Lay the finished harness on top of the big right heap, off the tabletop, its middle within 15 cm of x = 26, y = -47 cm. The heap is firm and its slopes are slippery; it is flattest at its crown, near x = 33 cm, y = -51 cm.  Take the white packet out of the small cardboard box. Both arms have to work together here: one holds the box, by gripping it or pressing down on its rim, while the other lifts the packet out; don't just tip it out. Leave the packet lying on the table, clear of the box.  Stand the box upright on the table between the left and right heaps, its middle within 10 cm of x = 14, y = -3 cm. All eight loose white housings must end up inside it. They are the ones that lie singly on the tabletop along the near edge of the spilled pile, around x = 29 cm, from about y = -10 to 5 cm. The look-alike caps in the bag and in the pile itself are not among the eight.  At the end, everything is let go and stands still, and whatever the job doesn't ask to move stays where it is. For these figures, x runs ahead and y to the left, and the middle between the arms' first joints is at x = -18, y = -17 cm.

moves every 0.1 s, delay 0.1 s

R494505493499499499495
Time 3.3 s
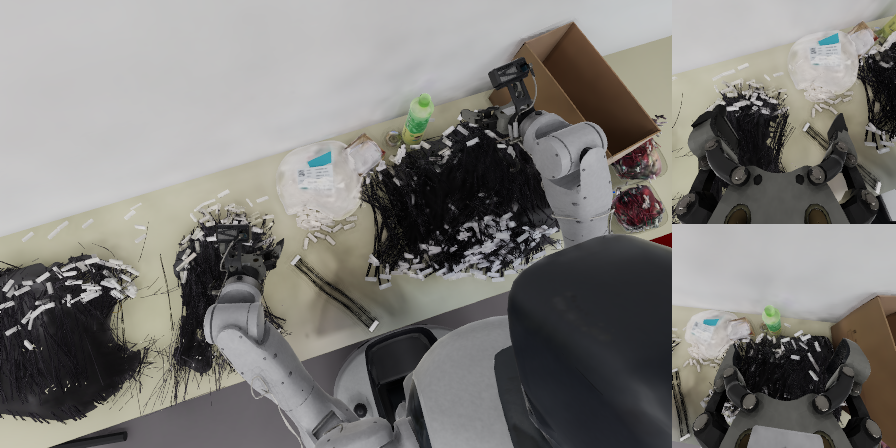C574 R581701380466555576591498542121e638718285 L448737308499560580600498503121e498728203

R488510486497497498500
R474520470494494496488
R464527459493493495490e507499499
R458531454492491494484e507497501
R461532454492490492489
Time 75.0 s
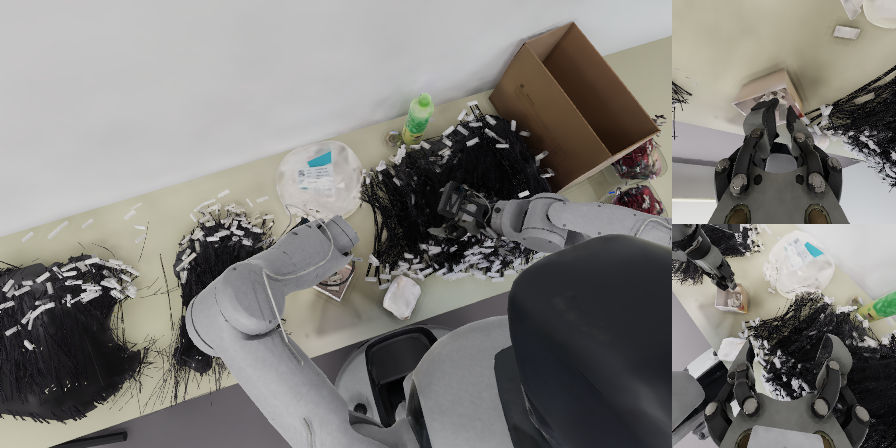C574 R555730323429564529537499593089e676681288 L497769294500600501575499566009e463644261

L511525483
L506532491
L500526498
L500518499
L500509500
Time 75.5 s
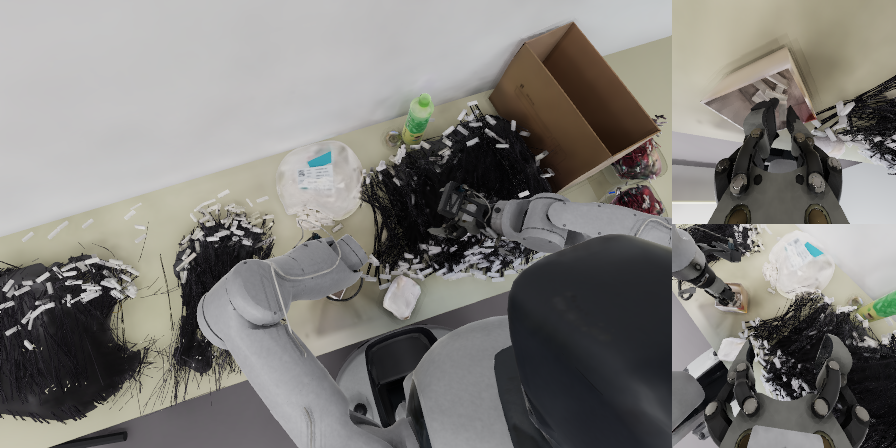C574 R555730323429564529537499593089e676681288 L501781290501600501575499566009e464651263

L500504499
hold
hold
hold
L499490501500500501506
L499480501500500501506
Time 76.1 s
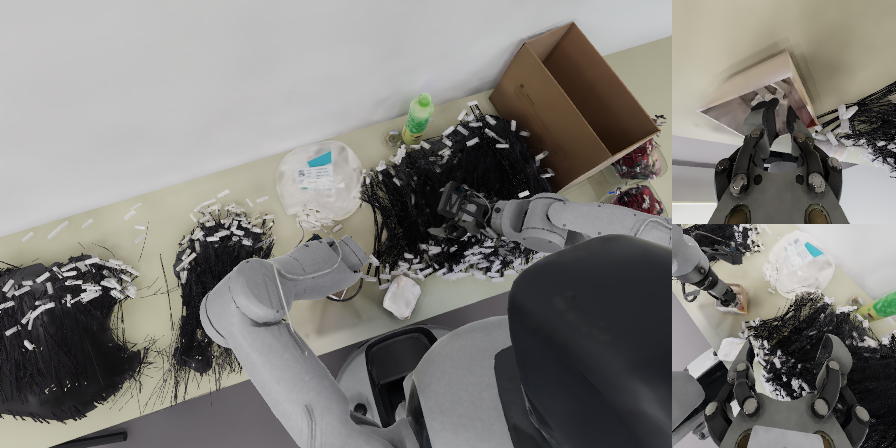C574 R555730323429564529537499593089e676681288 L501781289501600500576499565010e465650263

L499468512500501500509
L499462522500501499506
L498474544502502500521
L496490559502503500518
L496506562501503500511
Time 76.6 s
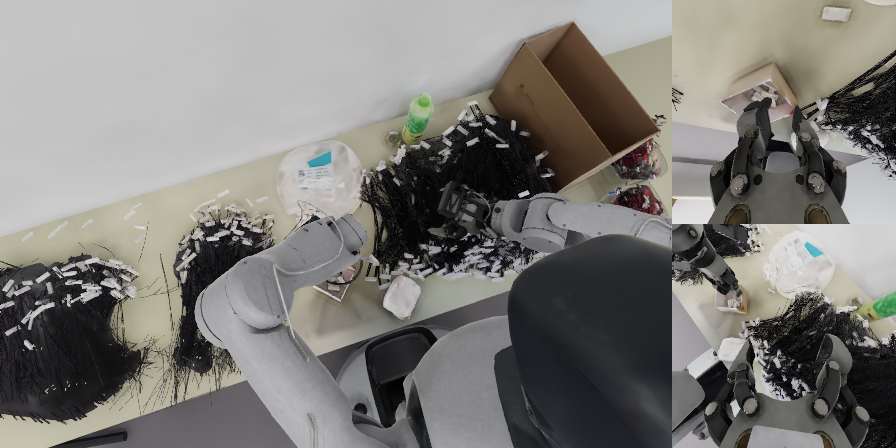C574 R555730323429564529537499593089e676681288 L500768304501600500578499563034e469646265

L496517559501503501500
L497526548
L497531538
L498525519
L499517505
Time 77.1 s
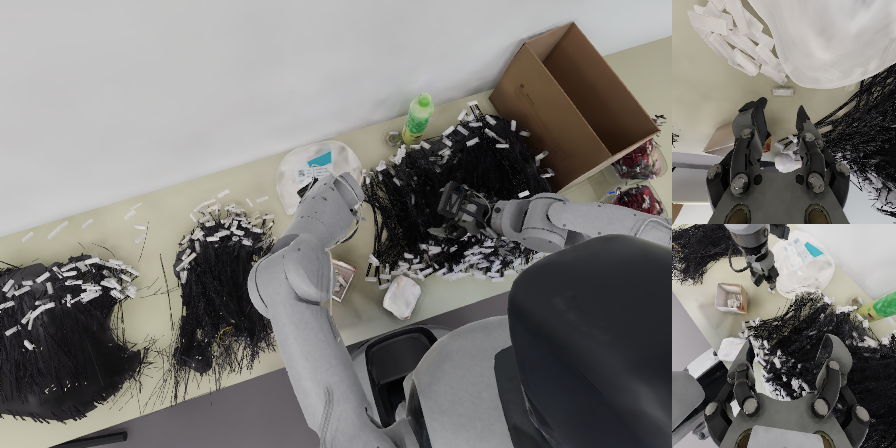C574 R555730323429564529537499593089e676681288 L499779326501600501580499560036e481658273

L499508500
L500503499
hold
hold
L500503500
L499507500500499500500
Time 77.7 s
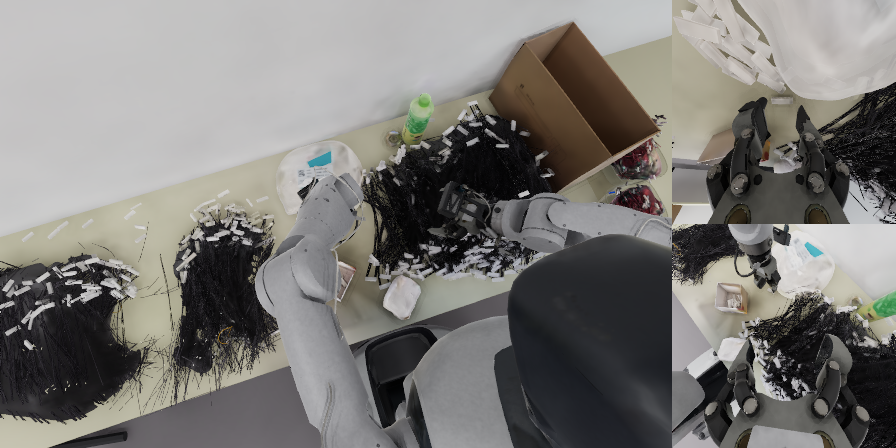C574 R555730323429564529537499593089e676681288 L498782326500600501580499561036e483662273

L499509499
L499510499
L499509500
L499509500
L500506500
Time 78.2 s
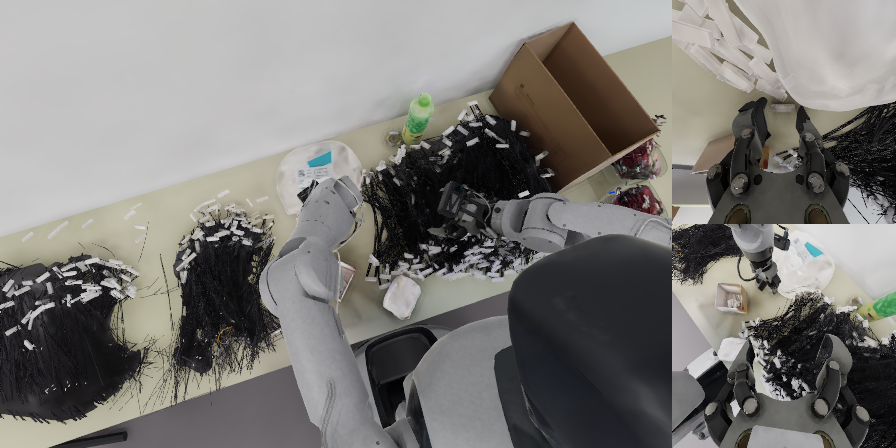C574 R555730323429564529537499593089e676681288 L498786326500600501579499561036e484666273

L500504499
L500502500500500500487
L500500500500500500487
L500500499500500500491
L500500499499500500494
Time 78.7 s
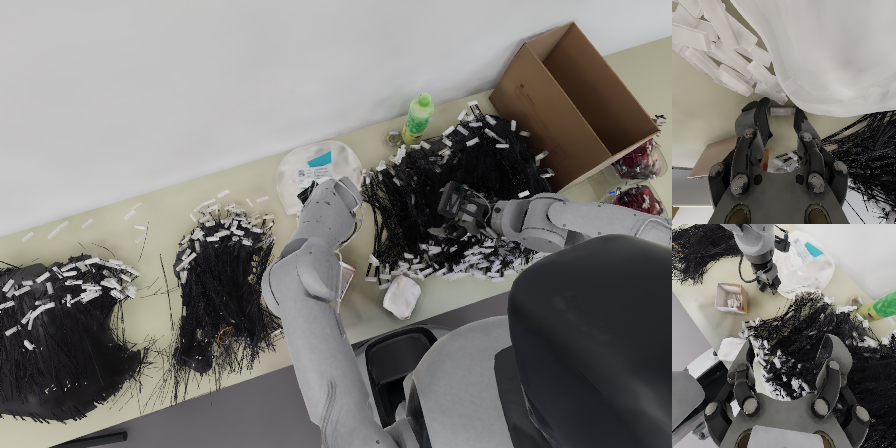C574 R555730323429564529537499593089e676681288 L498787326500600501579499561030e485667273

L500500499499500499494
L500500500500500500494
L500500500500500500504
hold
hold
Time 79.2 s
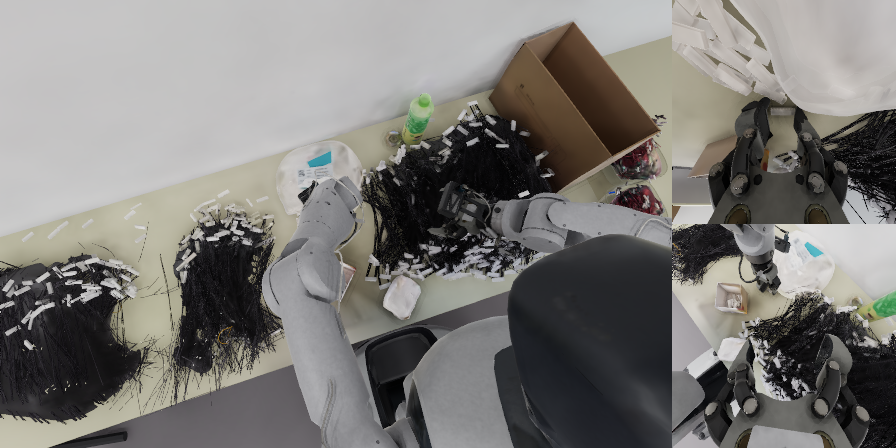C574 R555730323429564529537499593089e676681288 L498787326501600501579499561030e483664273

L499490497
L499479495
L500463482501502500500
L501454467501504500500
L502461452500506499500
L502471445500507499500e464466474
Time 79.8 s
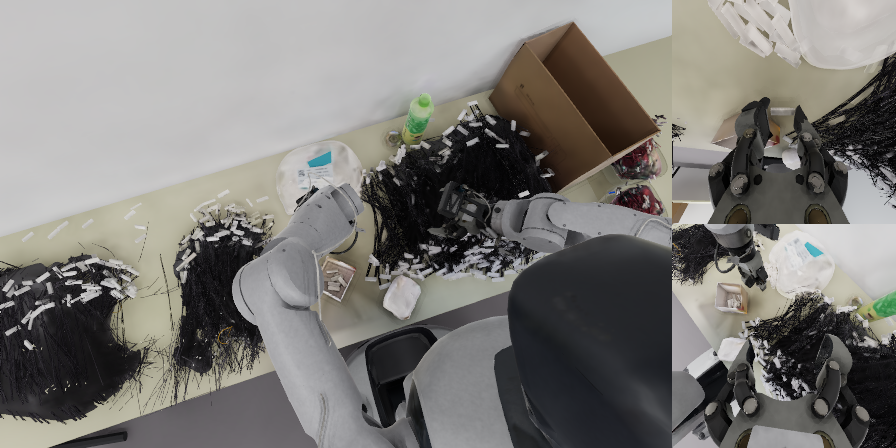C574 R555730323429564529537499593089e676681288 L498772313500600501582499557030e474651268

L503488441499507500500e467483475
L504499443500507499500
L503516460499505499500
L500527478499503500500
L500527492
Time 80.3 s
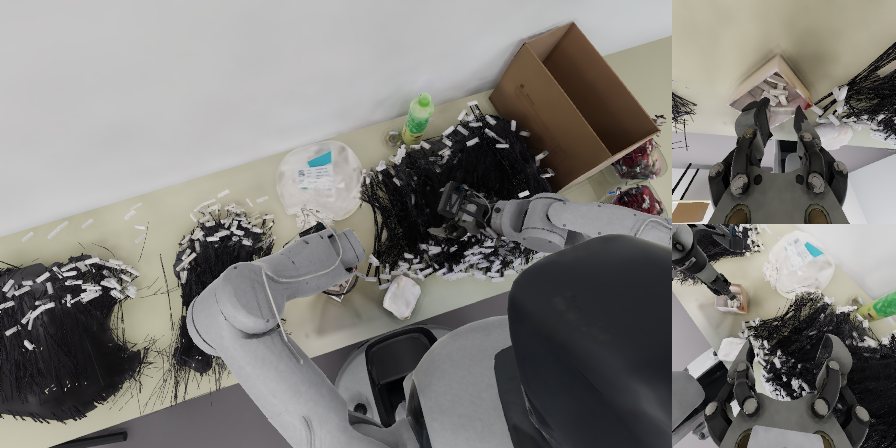C574 R555730323429564529537499593089e676681288 L499774291501600501588499548030e463646261

L500521496
L500511500
L500504500
hold
hold
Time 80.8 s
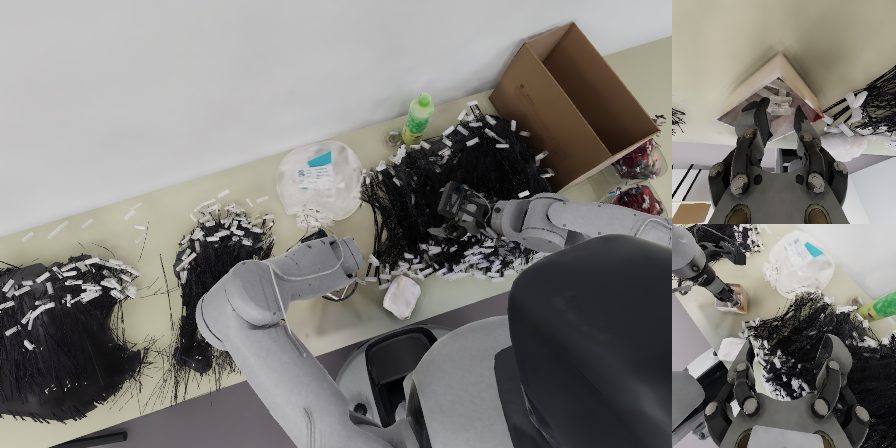C574 R555730323429564529537499593089e676681288 L499780290501600500588499548030e463649262

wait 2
L500489501500500500514
L500479500500500500505
L499463499504503501500
L500453497507507501500
L499456495513516503511
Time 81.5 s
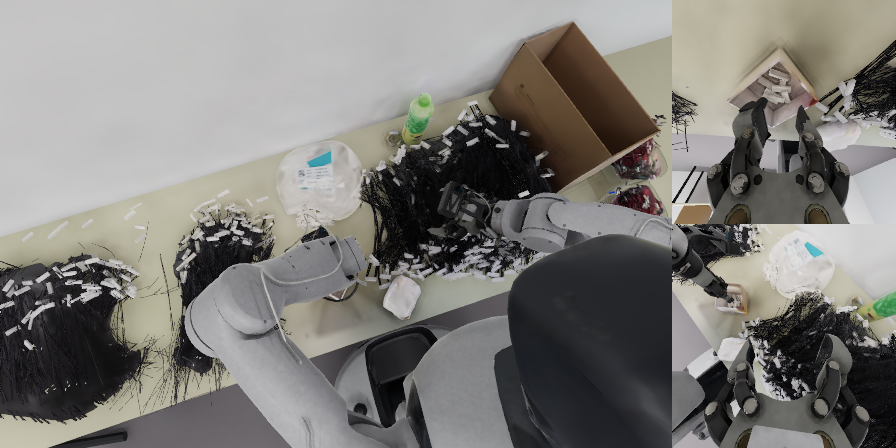C574 R555730323429564529537499593089e676681288 L499767289500600505590498543035e461642257

L498464492519522505512
L500470485520524505521e485477472
L500472484520524505515e486481472
L500479487514518503509
L500486490509511502500
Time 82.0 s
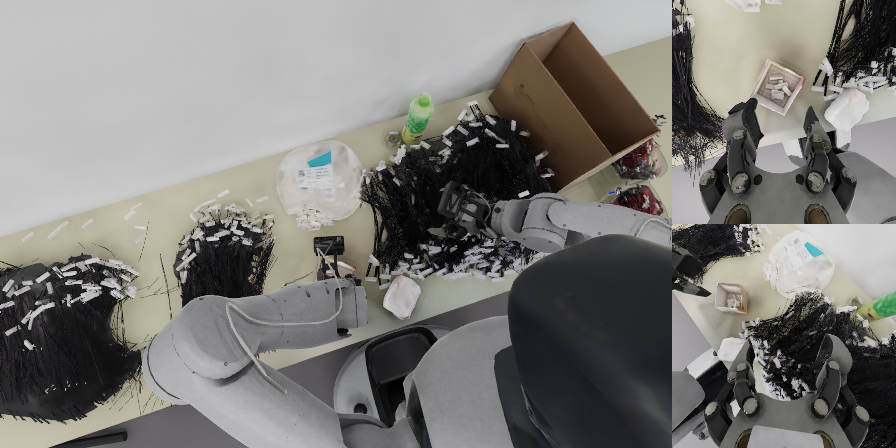C574 R555730323429564529537499593089e676681288 L498752285501592539600498502059e456629247

L498493496505505502500
L499498497
hold
hold
hold
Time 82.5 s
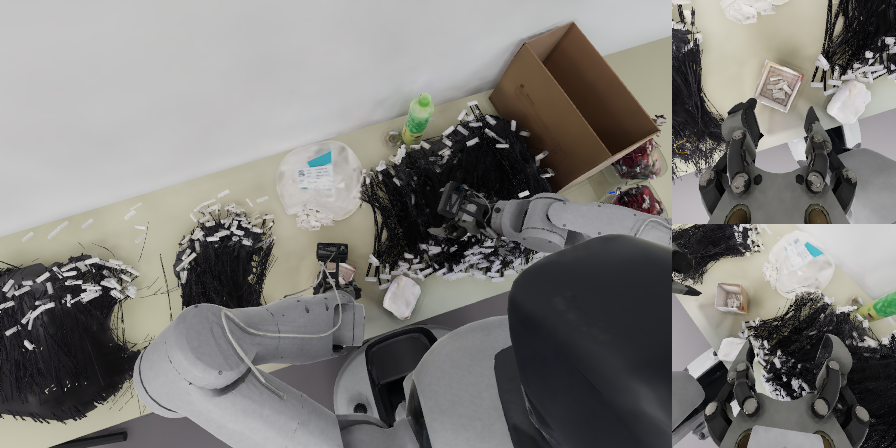C574 R555730323429564529537499593089e676681288 L498750284502591542600499497059e455627245

hold
hold
hold
hold
hold
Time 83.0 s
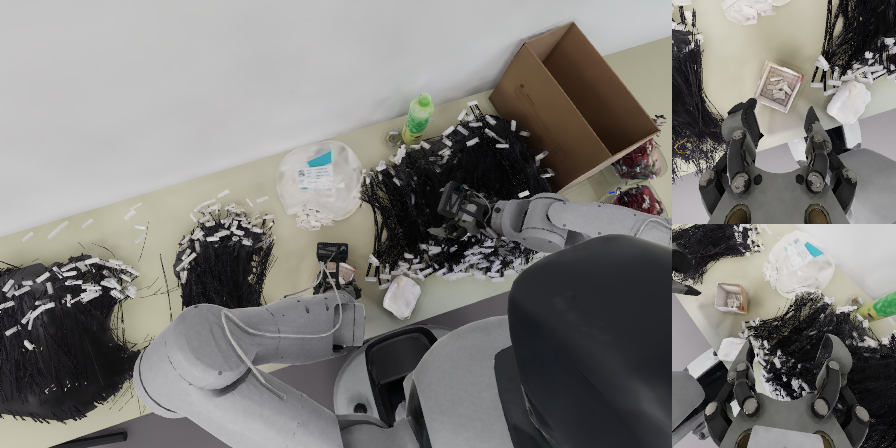C574 R555730323429564529537499593089e676681288 L498750284502590543600500497059e455627245

hold
hold
hold
hold
hold
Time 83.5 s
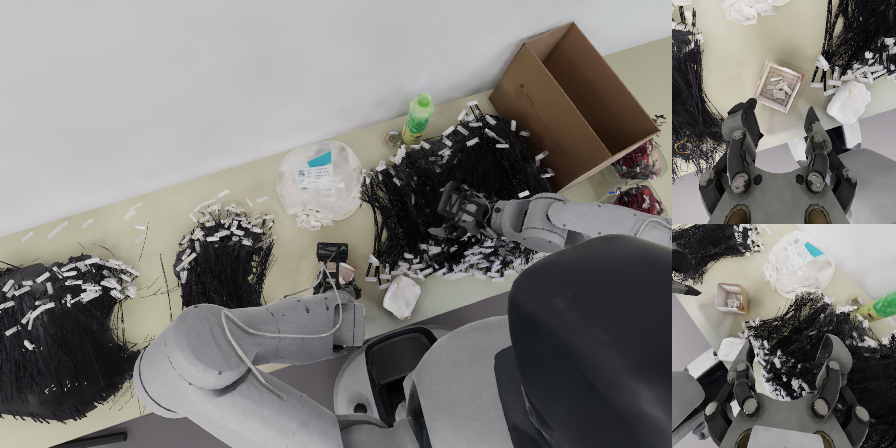C574 R555730323429564529537499593089e676681288 L498750284502590543600500497059e455627245

done
